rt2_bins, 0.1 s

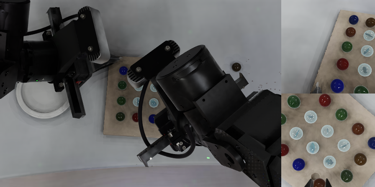R 335 -42 37, 34 25 -91, 59 -81 -1, 13. L 430 51 17, 21 -82 -53, -97 -24 -1, 0. Camera 162 6 691, 30 0 -95, -3 -100 -1

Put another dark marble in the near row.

0 127 129 125 129 128 130 230 128 128 128 128 128 128 255
